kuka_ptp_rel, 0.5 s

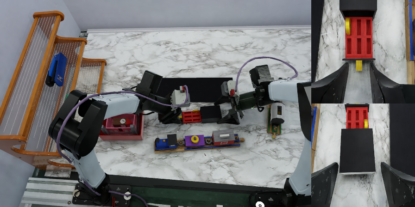R joints 11 109 57 -22 -65 -76, 312 -96 27, -7 92 -39, 99 10 3, 75. L joints -27 102 52 -6 42 44, 297 50 19, 7 -78 -62, -99 -11 2, 35. Camera -128 5 865, 49 14 -86, 8 -99 -12

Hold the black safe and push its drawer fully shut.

R: PTP_REL {A1 -0.45, A2 0.13, A3 -0.49, A4 0.46, A5 1.44, A6 -0.72}
R: GRIP(35.5)
L: PTP_REL {A1 0.02, A2 -0.13, A3 0.06, A4 0.49, A5 0.71, A6 -0.10}
L: GRIP(0.0)
